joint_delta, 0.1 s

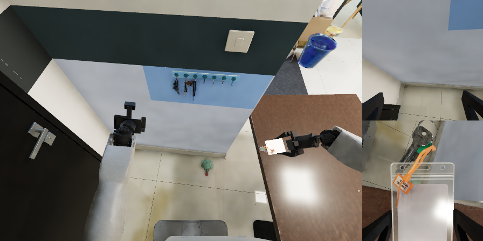R joints -17 -60 49 71 1 30 45, 486 -405 132, 14 61 -78, 94 17 30, 67. L joints -6 10 -1 -96 -1 40 0, 595 292 214, 78 9 -62, -2 -98 -17, 89. Torso joints -100. Base. Camera 161 58 941, 50 0 -86, 0 -100 -1

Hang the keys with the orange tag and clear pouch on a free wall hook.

R539498471546444449414494 B500500500
